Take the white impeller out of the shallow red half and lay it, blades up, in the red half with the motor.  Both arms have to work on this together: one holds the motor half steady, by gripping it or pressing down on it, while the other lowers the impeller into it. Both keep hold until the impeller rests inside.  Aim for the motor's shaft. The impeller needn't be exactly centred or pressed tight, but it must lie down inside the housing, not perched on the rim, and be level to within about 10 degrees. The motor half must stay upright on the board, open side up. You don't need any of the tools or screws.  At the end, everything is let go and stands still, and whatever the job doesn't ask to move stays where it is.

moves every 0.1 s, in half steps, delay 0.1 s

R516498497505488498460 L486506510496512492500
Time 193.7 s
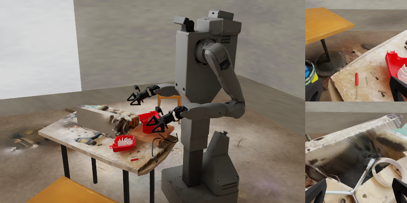C520 R450687749412536470468500595089e602677799 L491687633412535468466500594089e638678694

R530494494508474496460 L472516519493526485500
R544494495512462496460 L449524528485544476500
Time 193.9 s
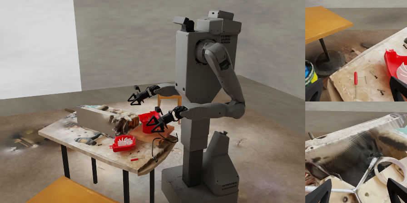C520 R452688748414537465462500593065e602676802 L489688635412538472471502596089e637678691

R538494501513470498480 L464518512487532483500
R541494498514468497500 L453522519485540477500e468504367
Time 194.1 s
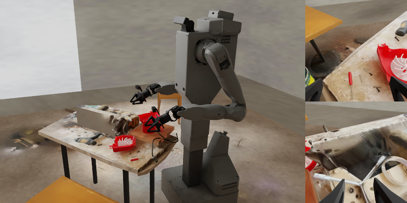C520 R456687747419540456451497587036e601674811 L485689638411543482484507598089e636679681

R536492494510470497500 L469518514489528483500
R552492491514458497500 L455528524485542476500e454496368
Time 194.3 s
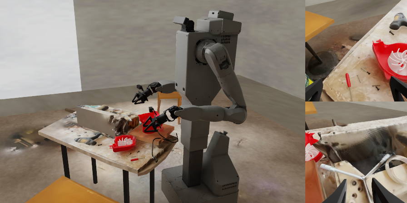C520 R460687747425543449442495581034e600672819 L481691640412547490495511599089e633680671

R569494487519446494500 L441534527482554468500
R583494483522434491500e431438649 L429544532478564462500e394472300
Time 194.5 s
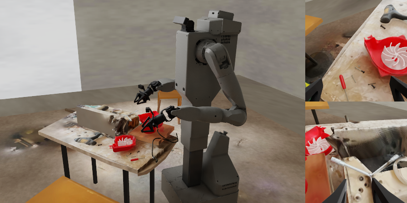C520 R465687745433546441432493573034e598669827 L478694644415553500509514599089e630680662

R591494484527426491500e408428654 L421544531473572458500e363456291
R601496479528418489500e387422653 L420554533470578455500e335440291
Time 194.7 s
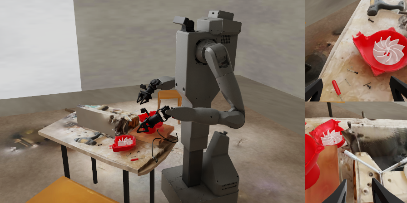C520 R471687744444550434421492561034e594665837 L472696648421560511525516595089e623679650

R611496476529410489500e362416650 L416568538468588448500e304424297
R613500475530408488500e346418636 L414582539464598442500e272410308
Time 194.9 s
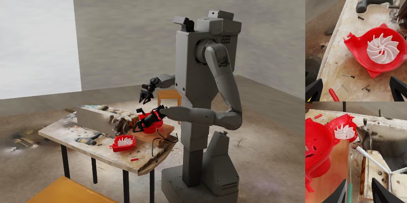C520 R476687743456555429412491547034e588661845 L468699652426565519539518590089e616677640

R597502478527422491500e363430608 L429570521466582447500e301418338
R596500477527420491500e347432593 L425584519462592441500e269406350
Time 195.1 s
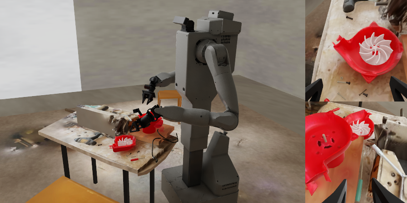C520 R483687741470559425405492531034e581657853 L464701657433570526551518584089e608675634

R573498486524436494500e370446570 L439572503463578448500e299414374
R566502482523438496500e366456551 L438590507460590441500e271406391
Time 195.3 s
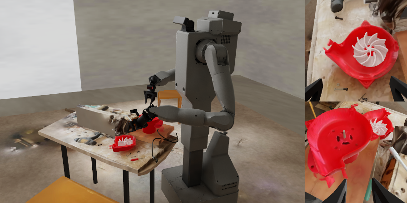C520 R490688739485564424401494514034e572654858 L461704661440574531562517577089e600673629

R548504485518450498500e388470532 L449578494463578448500e301416409
R531502484515458499500e400484512 L446592497459590443500e274410431
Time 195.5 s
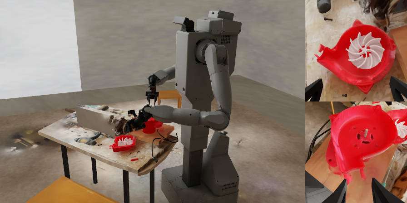C520 R498689737501568427400496495034e562650862 L458708664449578535571516568089e593671625

R516502487510468502500 L456578486463576450500e305420444
R509506480508470501500 L461580484463576450500e311424459
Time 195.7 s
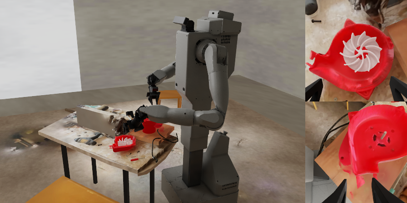C520 R502689735512572431402498480034e553649864 L456711666458583538580514559089e585669622

R506508479508474501500 L466578483463574450500e317428476
R497504484506482502500 L470562478468560459500e349440483
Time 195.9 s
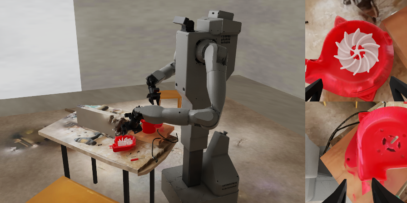C520 R505691734520573435404501471034e548650862 L455716667469587538587510548089e577666620

R486496493503492503500 L477544477473546469500e381450489
R489496500 L480526474480532478500e414462492
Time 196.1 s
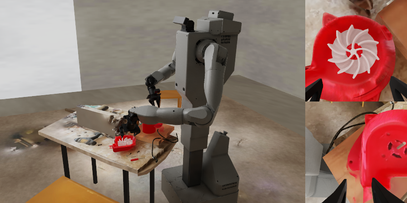C520 R505691732524574437406501465034e544651861 L454720668481591536593505536089e569663619

R494498500 L482508472488516487500e447474493
L484494479
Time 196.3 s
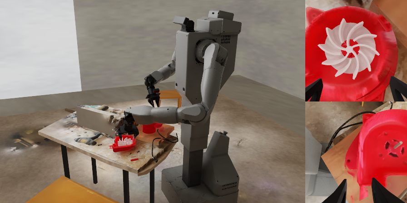C520 R504691732524574437406500465034e543651860 L453723667491594532597500525089e561660619

L497496490
R497498501 L508508496
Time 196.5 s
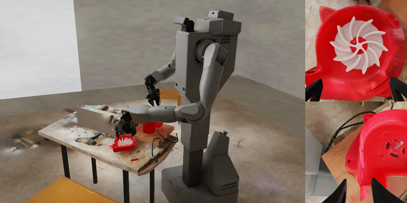C520 R504691732524574437406500465034e543651860 L450721665491594531597501525089e559659619

L510510497
L506506496
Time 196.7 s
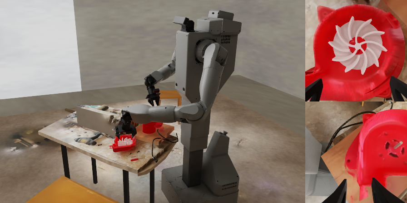C520 R504691732524574438406500465034e543651860 L450722665491595531597501525089e559659619

L502502494
hold
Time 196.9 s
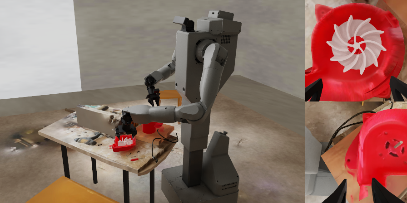C520 R504691732524574438406500465034e543651860 L451722665491595531597501525089e559659619

hold
hold
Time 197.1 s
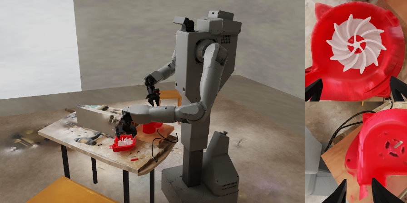C520 R504691732524575438406500465034e543651860 L451722665491595531597501525089e559659618

hold
R505518485 L501520503
R510532472500502500500 L500536506
R510526472 L504536508
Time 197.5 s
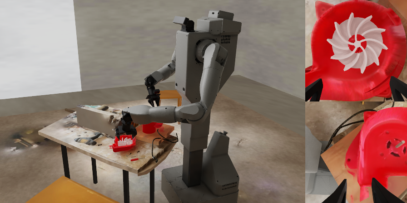C520 R504693731524575439407500464034e543652860 L451724664491595531597501526089e560659619

R505520474 L503532514
R504520478 L498530512
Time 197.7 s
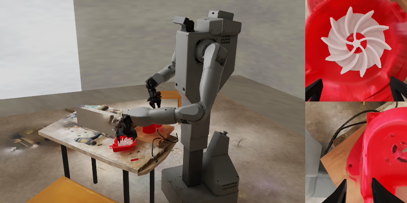C520 R507696728524575438407501464034e544655857 L451728665492595531597500526089e560660620

R501520481 L495526509
R501512485 L497518508
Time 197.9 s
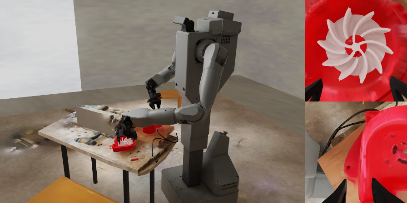C520 R506698727524575438406501465034e544656856 L451730665492595531597500526089e559661621

R504512489498500499494 L498514510
R502512490497500501494 L497510514
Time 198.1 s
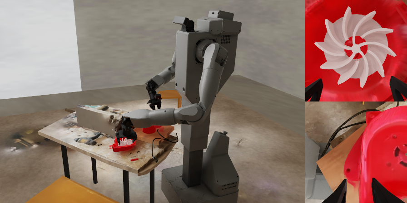C520 R507699726524575438406501465033e544657855 L451732666492595531597500526089e559661622

R502512490 L495510515
R503508491498500499495 L494508517
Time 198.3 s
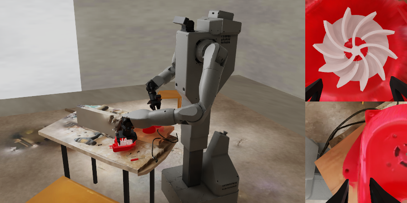C520 R507701725523575438406500465028e544658854 L451732667492595531597500526089e559662623

R500506494500502500495 L496506518
R499504496 L496502518
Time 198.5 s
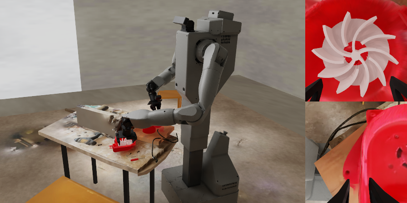C520 R507701725524575438406500465024e545658854 L450733668492595531597500526089e558662624

R499502496 L496500511
R501502496 L496500505
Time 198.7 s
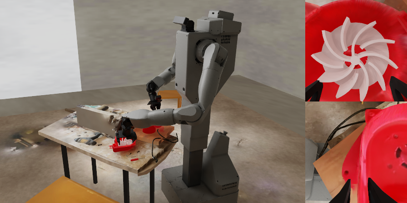C520 R507702724523575438406500465023e545658854 L450733669492595531597500526089e558662624

L497502501
hold
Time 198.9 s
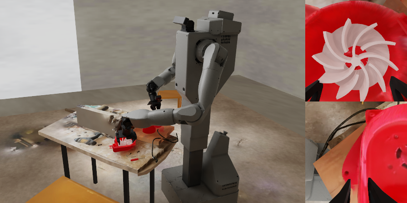C520 R507702724523575438406500465023e545658853 L450733670492595531597500526089e558663625

hold
L497500503
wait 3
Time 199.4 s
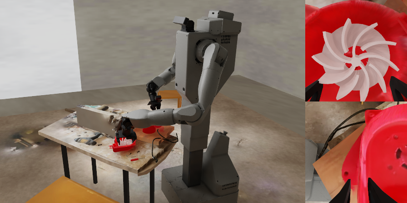C520 R507702724523575438406500466023e545659853 L450734670492595531597500525089e558663625

hold
R500500500500500500477 L500500500499500502460
R500500500500500500477 L500500500499500502460
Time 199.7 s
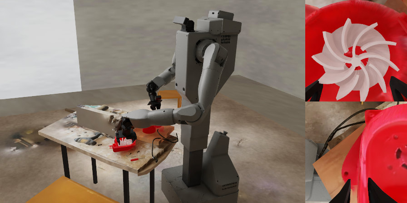C520 R506702724522575437406499466016e545659853 L450734670491595531597500526087e558663625

R506500502501498498492 L500500500500500500460
R506500502501498498494 L503502499500500500460
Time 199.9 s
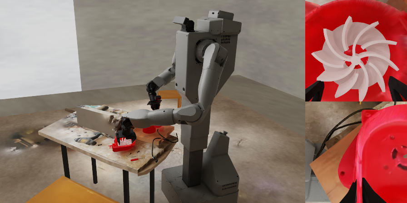C520 R506702724521575437406498466007e545659853 L450734670491595531597501526085e558663625

R506500502501498498494 L502500501500500500460
R504500501501498498494
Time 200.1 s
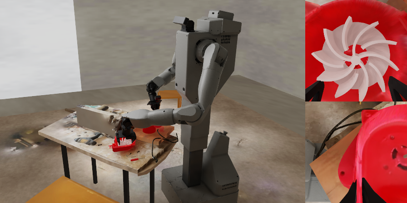C520 R506702724521575437406498466007e545659853 L450734670491595531597501526085e558663625

R504500501 L502482501
R504500499 L502462501
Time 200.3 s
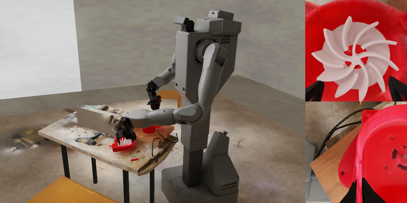C520 R506702724522575437406498466007e545659853 L450733670491595531597501526085e558663625

L500438500
L499426497500500500460
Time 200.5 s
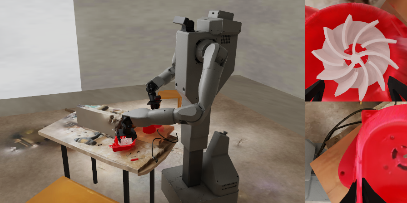C520 R506702724522575438406499466007e544659853 L451730671492595531597500525082e558662623

L496420494500500500460
L492416497501502503460
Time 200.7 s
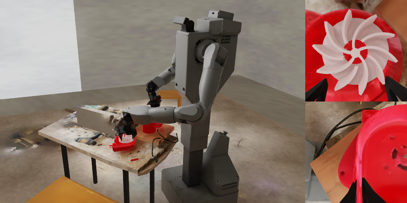C520 R506702724522575438406499466007e544659853 L452724671493595531597499525071e559661621

L496416499501504503460
L502422501500504500460
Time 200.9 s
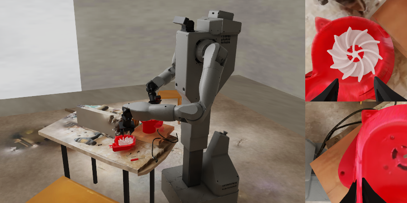C520 R506702724522575438406499466007e544659853 L451716671492595531597500524037e558658619

L506424502500504500472
R500500500 L500500500500500500489
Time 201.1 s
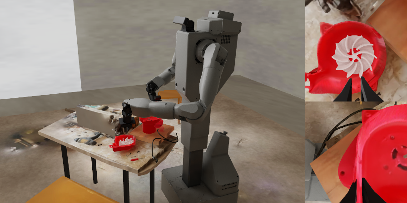C520 R506702724522575438406499466007e544659853 L452709671493595531597500523006e558656617

L500500500
L504500499
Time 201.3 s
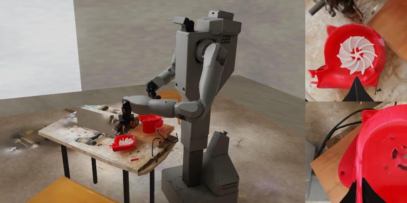C520 R506702724522575438406499466007e544659853 L451707671491595530597502523000e557655616

L508492507
L501494503
